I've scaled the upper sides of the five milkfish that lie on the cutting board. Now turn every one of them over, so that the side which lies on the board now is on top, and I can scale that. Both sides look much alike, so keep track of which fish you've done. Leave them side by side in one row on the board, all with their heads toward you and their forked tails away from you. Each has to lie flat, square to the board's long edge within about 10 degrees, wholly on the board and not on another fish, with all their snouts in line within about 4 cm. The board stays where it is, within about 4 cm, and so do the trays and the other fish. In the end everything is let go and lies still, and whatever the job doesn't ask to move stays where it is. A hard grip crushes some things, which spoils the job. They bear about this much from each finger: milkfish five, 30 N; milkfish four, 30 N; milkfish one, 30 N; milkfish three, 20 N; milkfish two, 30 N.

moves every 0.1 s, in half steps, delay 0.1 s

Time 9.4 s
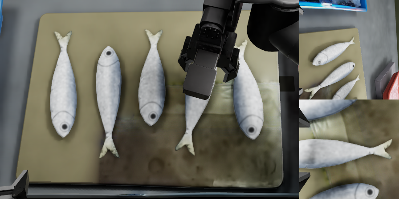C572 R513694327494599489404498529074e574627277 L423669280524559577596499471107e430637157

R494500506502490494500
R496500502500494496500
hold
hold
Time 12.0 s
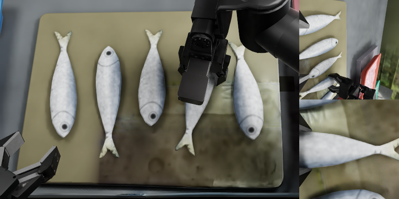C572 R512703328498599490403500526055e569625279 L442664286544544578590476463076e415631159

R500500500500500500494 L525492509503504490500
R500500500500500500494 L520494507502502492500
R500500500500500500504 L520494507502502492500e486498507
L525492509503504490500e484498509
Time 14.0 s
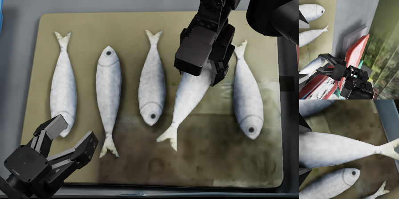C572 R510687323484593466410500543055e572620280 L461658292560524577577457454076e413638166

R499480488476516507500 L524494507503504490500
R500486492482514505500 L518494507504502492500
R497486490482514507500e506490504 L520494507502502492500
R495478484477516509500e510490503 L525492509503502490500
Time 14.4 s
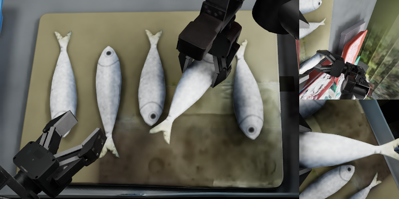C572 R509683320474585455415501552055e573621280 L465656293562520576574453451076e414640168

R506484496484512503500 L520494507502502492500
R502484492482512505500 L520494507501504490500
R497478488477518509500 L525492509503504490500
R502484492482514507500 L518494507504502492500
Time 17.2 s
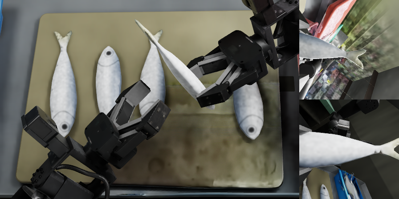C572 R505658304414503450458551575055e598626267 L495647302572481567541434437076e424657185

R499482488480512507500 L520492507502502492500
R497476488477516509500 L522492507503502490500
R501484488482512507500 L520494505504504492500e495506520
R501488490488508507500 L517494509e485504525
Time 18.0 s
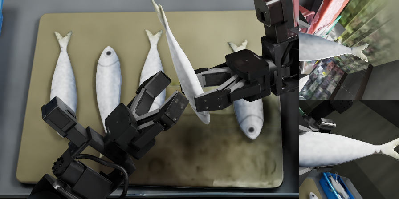C572 R504653301407486465465564568055e605629259 L501645305572475565535432435076e426660191

R502492496494504504500 L510496505e489502519
R502492496496502502500 L508496506e483500519
R502492498496504502500 L510498507
R500492498496504502500 L510496507
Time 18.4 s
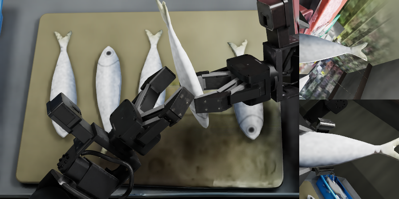C572 R504652301407484468466566566055e606629257 L503644306572474565534433435076e425661194

R500492498496502504500 L508498508
R502492498 L508498508
R502492498496502502500 L508498508e491502517
R502492498 L506496506e489500517
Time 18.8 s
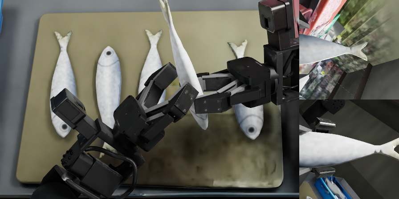C572 R504651300406481471466568565055e607630256 L505643308571474565534432435076e426661196

R502494498 L508498506
R500494500 L508498506
R500496502 L508498508
R500496502 L508498508
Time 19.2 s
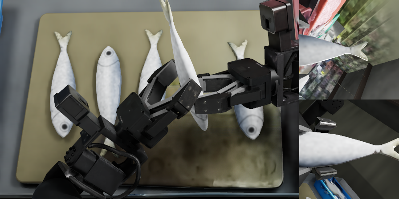C572 R504651300406481471466568565055e608629256 L506643309572474565534432435076e425662198

R500496500 L506498506
L506498506e493500512
L506498506e491500515
L504498502
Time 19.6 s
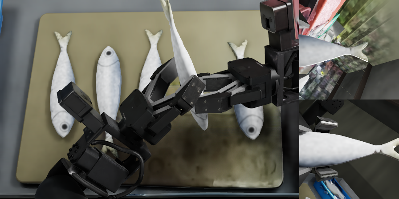C572 R504651300406481471466568565055e608630256 L507642310572474565534432435076e425662200

hold
hold
hold
L500500502500500500495
L500500502500500500495
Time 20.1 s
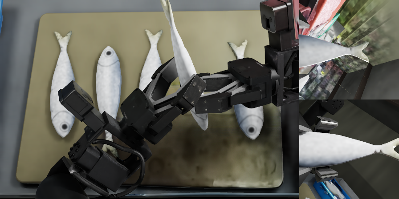C572 R504651300406481471466568565055e608630256 L507642310572474565534432435075e424662200

L500500500500500500490
L500502500500500500490
L500502500500500500490
L500502500500500500490
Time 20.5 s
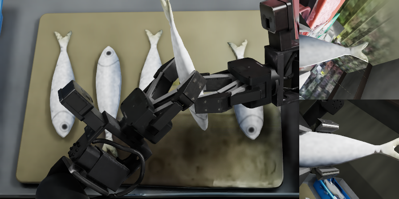C572 R504651300406481471466568565055e608630256 L507643310572474565534432435063e424662201

L500500500500500500490
L500500500500500500490
L502500500500500500490
L502500500500500500490
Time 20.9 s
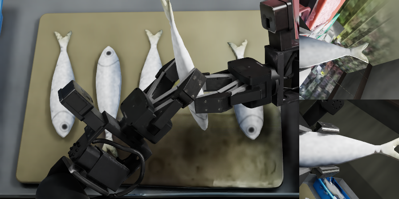C572 R504651300406481471466568565055e608630256 L507643310572474565534432435055e424662201

L500500498500500500495
L500500498500500500495
R500500500500502500514 L502500500500500500495
L502500500500500500505
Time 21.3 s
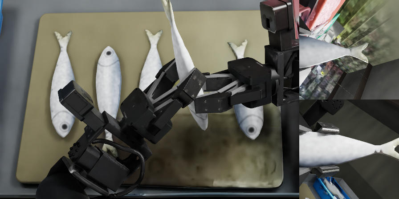C572 R504651300406481471466568565058e608630256 L507643310572474565535433435055e424662201

hold
R504502502500500500495
R502502502 L498496502
L500496502
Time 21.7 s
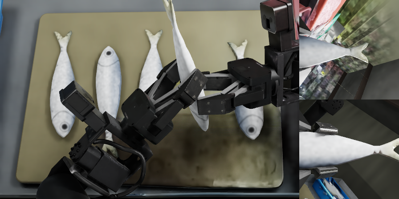C572 R504651300406480471466568565063e608630256 L508643310572474565535432435055e424662200

R508502504500500500511 L496498498
R516504505500500500512 L492500494e484494499
R525504509500500500509 L490508493496500504500e480492497
R529504508 L496516494494500508500
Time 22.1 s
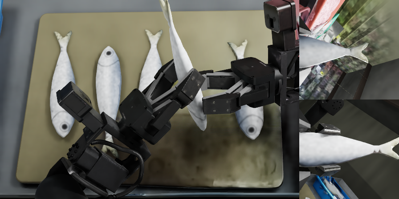C572 R506651301406480471466568565073e608629255 L507643310572475565535432436055e423662200

R531504510 L496516496494498508500
R525502509 L496514496494498506500
R522502507 L500518500493498510500
R526500506 L502522508489498517500
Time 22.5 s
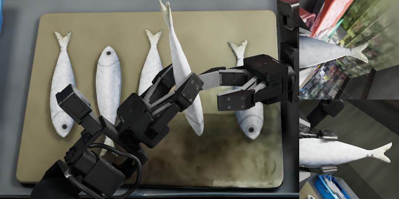C572 R511652302406480471465568565073e610628255 L506647309572483568540431440055e421661200

R531500508 L505522510489498519500
R522500507 L504512508493498512500
R518500505 L506516508491498515500
R516498503 L507522510487496519500
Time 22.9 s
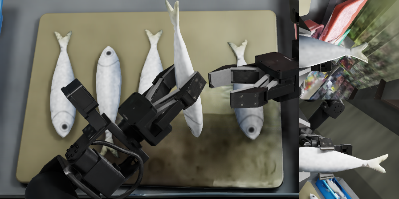C572 R516652303406480471466568565073e611627254 L507652311571497570550432447055e420661202

R518496505 L507520512487496519500
R512496503 L506512506493500512500
R512496503 L506512508493500512500
R516496503 L507522510489496519500
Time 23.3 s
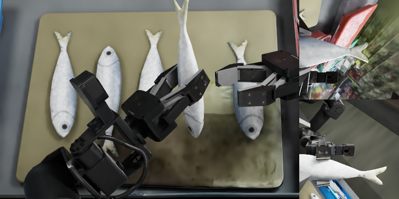C572 R519651303406480471466568565073e612626254 L508656313569511571559434453055e420661206

R518496505 L509520512489496519500
R512498503 L508510506493498510500
R512498503 L508512508493498512500
R516496503 L509520510487498517500
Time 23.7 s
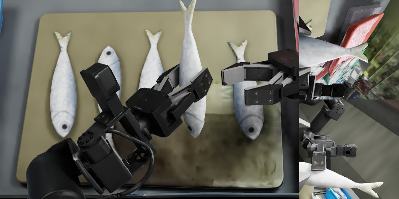C572 R521651304406480471466568565073e613626253 L509661315565525572568438460055e421662210

R518496505 L509520514487498519500
R512496503 L505512512493498512500
R512496503e502504494 L507512510493498512500
R516496503e504504492 L509522510489496517500
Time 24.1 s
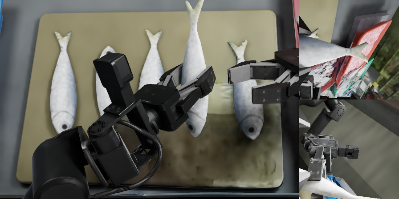C572 R524651304406481471466568565073e614625253 L510665317560538570575443467055e424663216

R518496503 L511522511487496519500
R512500501 L508514508491498513500
R512500501 L507512510493498512500
R516498501 L507522512489498517500
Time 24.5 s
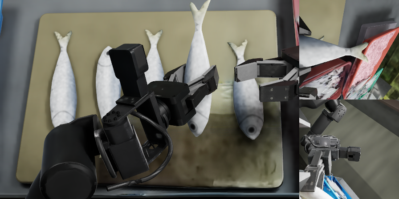C572 R526650304406480471466568565073e614625252 L511669318553550569582450473055e429664222

R520498503 L511524513487498519500
R512498503 L507514510493498512500
R512498503 L507514510491498513500e500492540
R514496503 L505524510487496517500e503490550
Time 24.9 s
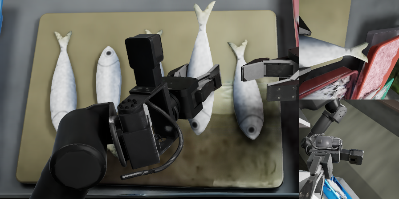C572 R529650305406480471466568565073e615624251 L512673320546561565588457479055e433664229

R518496505 L507524516487496521500
R512496503 L508514508493498512500
R512496503 L511512509493500512500
R516496503 L505524510487496519500e509486548
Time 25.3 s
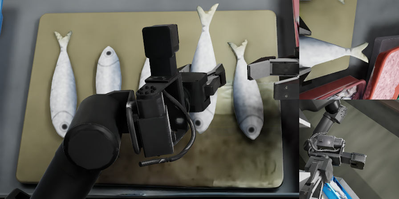C572 R532649305406480471466568565073e616624251 L513678322536571561593466484055e436663237

R520496505 L509524514487496519500e511482557
R512496503 L505516510493500514500
R512496503 L505516510491498515500
R516496503 L507522510487496519500
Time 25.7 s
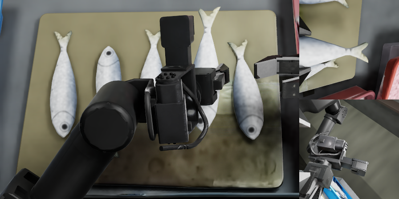C572 R534649305406480471466568565073e616623251 L514682324526579555597476489055e438660245

R518496505 L511524513487496519500e515476553
R512496503 L507514510493498512500e493476547
R510496503 L499516510495500512500
R510496503 L500526508493498512500
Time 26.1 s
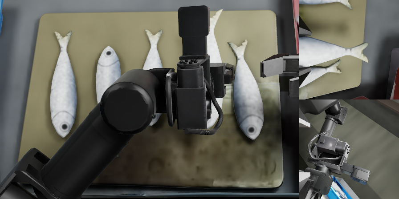C572 R537649306406480471466568565073e617622250 L515686325516585550599485493055e441657252

R512496503 L502530508493498512500
R512496503 L504528506493498512500e502478534
R512498503 L502528508491498513500e498472540
R508498502 L496518508497500510500
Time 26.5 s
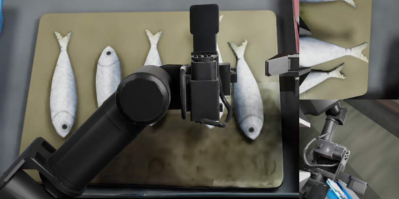C572 R539648306406480471466568565073e617622250 L516692326509589544600492495055e443654257

R510496501 L496518508496498508500
R512496503 L500524504494498508500e501482524
R516496505 L502528506494498508500e500478528
R514496503 L496526508497500510500
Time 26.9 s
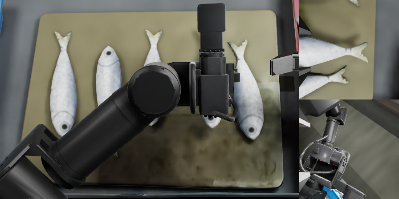C572 R541648306406480471466568565073e618621250 L517697327504591541600497497055e444651261

R518496503 L496524504498500506500
R524494505 L500520502
R522494505 L500516500e489488515
R516496505 L498514498e485484517
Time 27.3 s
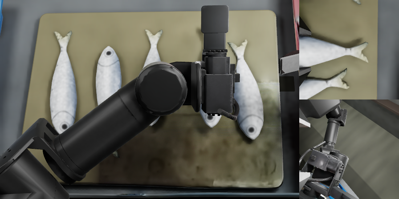C572 R545647307406480471466568565073e618621250 L517701327502592540600499497055e444649263

R508498504 L492506504502502504514
R504498502 L496502504500500502514
L498502502500500500511
Le489486515
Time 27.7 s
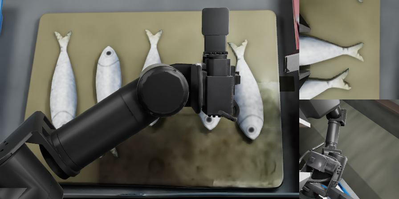C572 R546647307406480471466568565073e618620250 L517701327502591540600500497067e443647265

L496492500e485480519
L492480504
L498474502
L498472500
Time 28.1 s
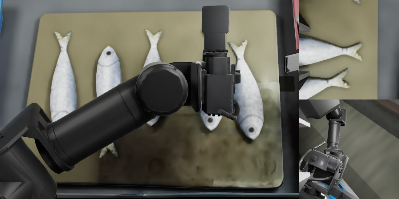C572 R546647307406480471466568565073e618620250 L517698327502591541600500496068e441645267

L498470502
L498480502e485474523
L488488499500498500506e473472522
L474490498500500502506
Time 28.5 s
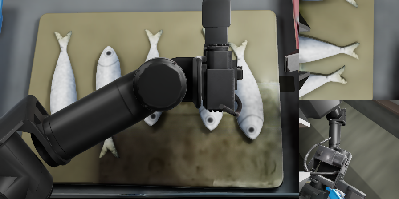C572 R546647307406480471466568565073e618620250 L516694327502591541600499497069e439643269

L469488492
L471488492
L482494495e477480511
L480502493496498500500e475476514
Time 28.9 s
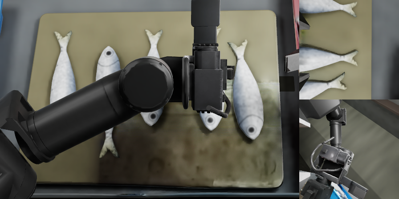C572 R546647307406480471466568565073e618620250 L512691326502592540600499497073e433641270

L472502494
L467504492
L469506490496500500500
L469508488e468482504
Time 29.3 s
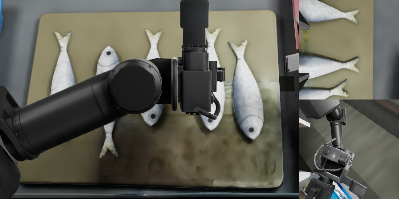C572 R546647307406480471466568565073e618620250 L506691325501592539600500497073e428638271

L469506490e466478504
L467504492498500502500
L478504493
L478504493
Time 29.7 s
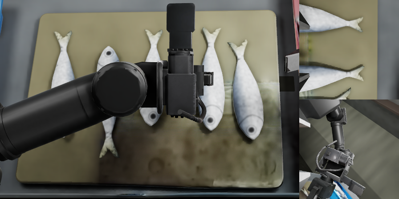C572 R546647307406480471466568565073e618620250 L501692323501592538600500497073e422635271

L473504492496498500500
L469506490e468476502
L471506490e470472504
L474504494
